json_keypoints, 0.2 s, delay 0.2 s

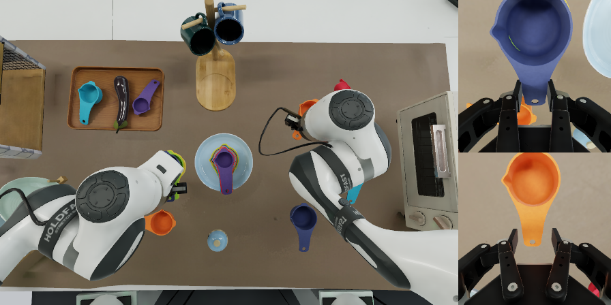R 608 -233 46, 12 -8 -99, -48 -88 1, 54. L 431 166 93, -3 0 -100, 9 -100 -1, 34. Camera 461 -5 753, 11 0 -99, 0 -100 0
{"right": {"points": [594.6, -223.6, 164.7, 626.1, -200.6, 45.4, 590.8, -265.1, 46.3]}, "left": {"points": [433.8, 165.6, 213.1, 433.1, 139.3, 92.9, 428.3, 192.9, 93.3]}}

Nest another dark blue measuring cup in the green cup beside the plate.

{"right": {"points": [600.7, -224.3, 156.5, 634.1, -201.8, 37.7, 598.9, -266.0, 38.2]}, "left": {"points": [435.4, 164.3, 190.9, 434.2, 153.9, 70.9, 432.4, 174.1, 70.9]}}
